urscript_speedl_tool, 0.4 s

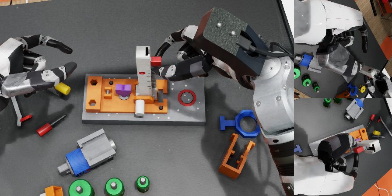R 13 608 315, -85 52 -12, 3 27 96, 16, tips 10 89 181, 0 121 181, -11 82 116, -28 85 117, -46 87 119. L -109 529 285, 95 18 26, 30 -33 -89, 25, tips 6 -82 183, -4 -125 180, -16 -83 118, -33 -83 117, -51 -87 118. Camera 769, 0 92 39, 100 0 0

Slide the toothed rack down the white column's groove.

speedl(in_tool([-0.001, 0.001, 0.001, -0.01, 0.00, 0.01]), a=5) # right
rq_move(192) # right
set_thumb([0.000, 0.000, 0.000]) # right
set_index([0.000, 0.000, 0.000]) # right
set_middle([0.000, 0.000, 0.000]) # right
set_ring([0.000, 0.000, 0.000]) # right
set_little([0.000, 0.000, 0.000]) # right
speedl(in_tool([0.000, 0.000, 0.000, 0.00, 0.00, 0.00]), a=5) # left
rq_move(176) # left
set_thumb([0.000, 0.000, 0.000]) # left
set_index([0.000, 0.000, 0.000]) # left
set_middle([0.000, 0.000, 0.000]) # left
set_ring([0.000, 0.000, 0.000]) # left
set_little([0.000, 0.000, 0.000]) # left
